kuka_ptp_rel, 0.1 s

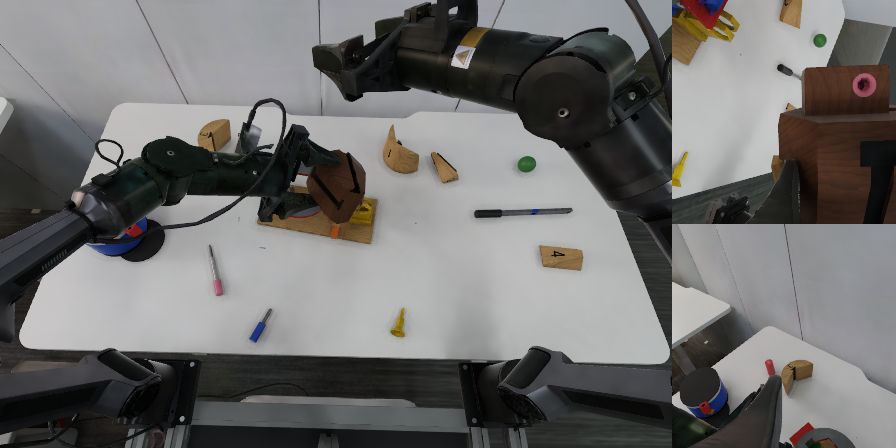R joints 40 81 -95 6 39 0, 333 -24 517, 65 68 -34, 67 -72 -15, 91. L joints -26 82 -56 -68 40 -13, 290 20 311, 29 -80 -52, 38 -40 83, 79. Camera -12 3 765, 44 -2 -90, 0 -100 2

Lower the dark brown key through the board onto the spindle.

R: PTP_REL {A1 0.49, A2 -0.81, A3 0.60, A4 -0.07, A5 -0.11, A6 -3.64}
R: GRIP(91.8)
L: GRIP(37.3)
